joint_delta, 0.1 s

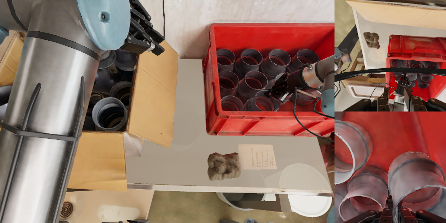R joints 68 -80 106 -118 -67 -87, 580 -277 168, 16 35 -92, -91 41 -1, 9. L joints 77 -89 69 -79 -131 70, 484 148 546, -2 -67 -75, 100 4 -6, 29. Camera 169 111 890, 40 3 -91, 3 -100 -2

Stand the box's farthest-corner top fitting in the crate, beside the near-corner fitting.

R498523531447500499491 L500500500500500500501
